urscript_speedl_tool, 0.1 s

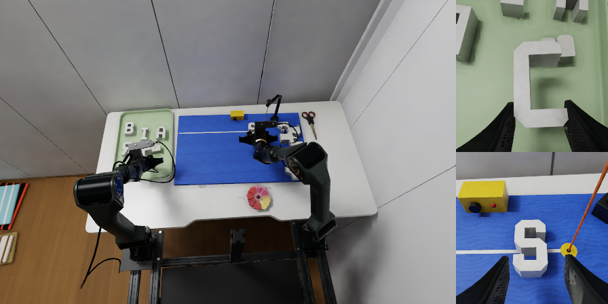R 126 977 629, -5 57 82, 100 2 5, 46. L -344 977 487, -7 78 62, 98 -6 18, 38. Camera 1057, 0 88 47, 100 0 0

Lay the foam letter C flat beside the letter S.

speedl(in_tool([-0.002, 0.019, -0.042, 0.08, -0.07, 0.05]), a=5) # right
rq_move(138) # right
speedl(in_tool([0.015, 0.064, 0.008, -0.08, -0.04, 0.09]), a=5) # left
rq_move(212) # left
